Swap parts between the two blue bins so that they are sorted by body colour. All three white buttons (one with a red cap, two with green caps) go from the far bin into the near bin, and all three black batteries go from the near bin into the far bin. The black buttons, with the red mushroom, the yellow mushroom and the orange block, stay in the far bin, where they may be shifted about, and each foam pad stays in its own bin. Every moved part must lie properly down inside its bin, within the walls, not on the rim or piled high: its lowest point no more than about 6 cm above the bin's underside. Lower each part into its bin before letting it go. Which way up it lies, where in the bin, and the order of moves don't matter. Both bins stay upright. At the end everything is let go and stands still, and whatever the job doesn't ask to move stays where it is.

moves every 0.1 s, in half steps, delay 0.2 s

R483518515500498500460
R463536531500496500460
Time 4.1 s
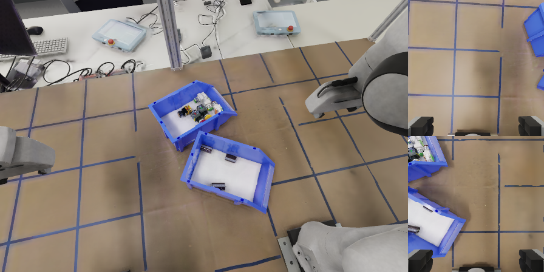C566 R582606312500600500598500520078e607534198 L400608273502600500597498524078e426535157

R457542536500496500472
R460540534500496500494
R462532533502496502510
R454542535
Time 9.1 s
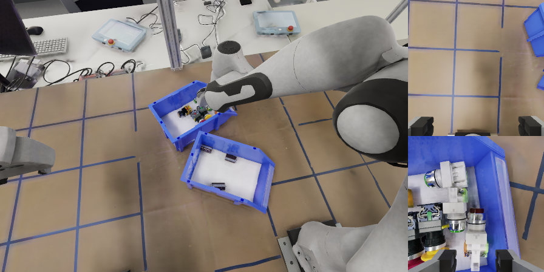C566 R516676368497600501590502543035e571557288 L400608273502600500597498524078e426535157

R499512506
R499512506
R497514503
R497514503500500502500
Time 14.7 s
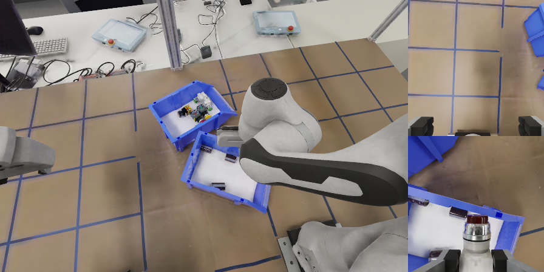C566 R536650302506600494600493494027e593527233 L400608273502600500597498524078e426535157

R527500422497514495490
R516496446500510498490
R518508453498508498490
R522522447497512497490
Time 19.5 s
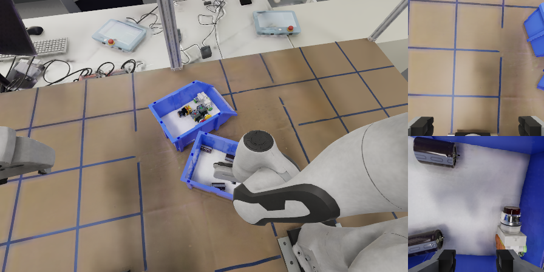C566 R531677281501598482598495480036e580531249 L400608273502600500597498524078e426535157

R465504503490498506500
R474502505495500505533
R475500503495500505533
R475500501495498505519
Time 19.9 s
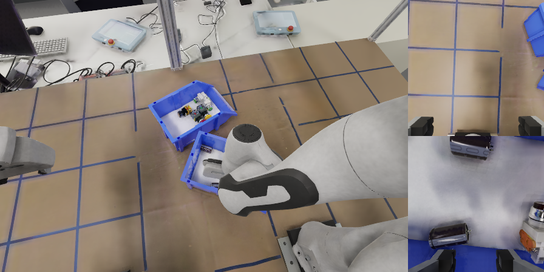C566 R522677281496597477598499481049e577533253 L400608273502600500597498524078e426535157

R481502502495498505500
R483502502495500505500
R484502501
R483502502
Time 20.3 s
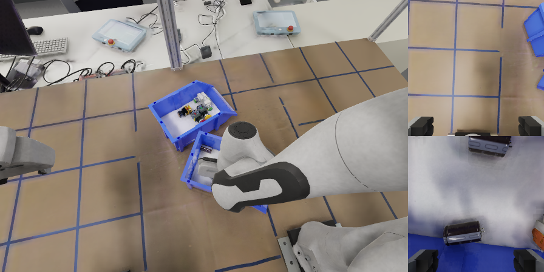C566 R518677281493596474598502482067e576534255 L400608273502600500597498524078e426535157

R485502501497500503500
R490502500
R494500501
hold
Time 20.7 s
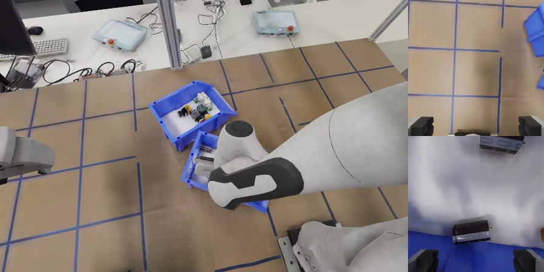C566 R515677282492596473598503482067e575534256 L400608273502600500597498524078e426535157

hold
hold
hold
hold
hold
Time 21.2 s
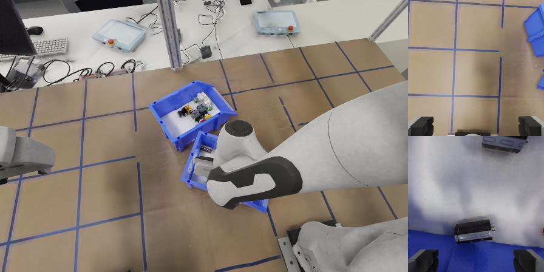C566 R515677282492596473598503482067e575535257 L400608273502600500597498524078e426535157

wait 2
R500506500
R500512500
R498516500
R498516500
R498514500
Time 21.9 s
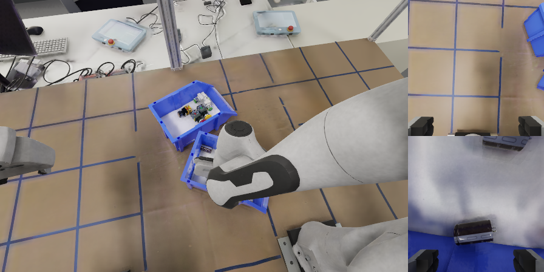C566 R515679281491596472598503482067e574536259 L400608273502600500597498524078e426535157

R500512500
R500512502
R500514502
R498514502
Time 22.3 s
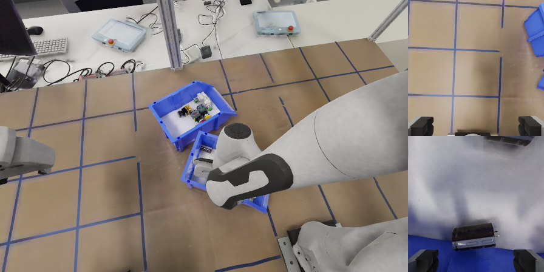C566 R515681281491596472598503482067e573537261 L400608273502600500597498524078e426535157

R498514500
R498514500
R500514500500502500500
R500514500
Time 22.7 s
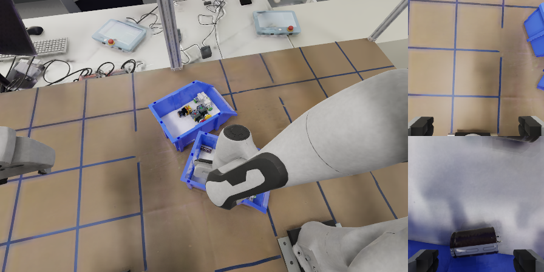C566 R514684281491596472598504482067e572539264 L400608273502600500597498524078e426535157

R498514500
R498512500
R498514498
R498514498
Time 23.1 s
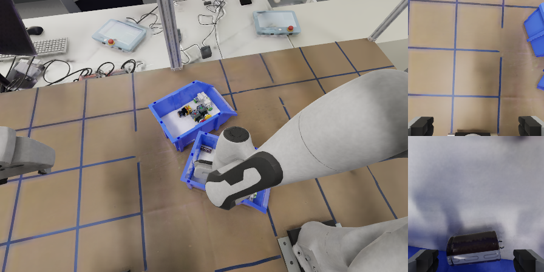C566 R514686281491595471598504481067e570540266 L400608273502600500597498524078e426535157

R498514498
R498514498
R500514498
R500512498
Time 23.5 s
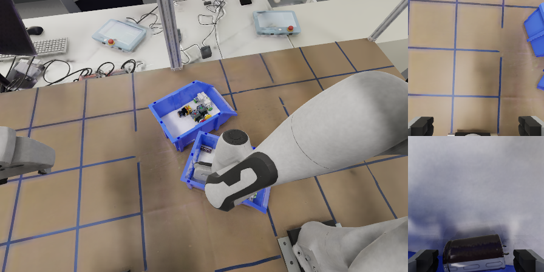C566 R514689280491595471598504481067e569542268 L400608273502600500597498524078e426535157

R498512500
R498512500
R498508500500500498460
R500504500500500498460
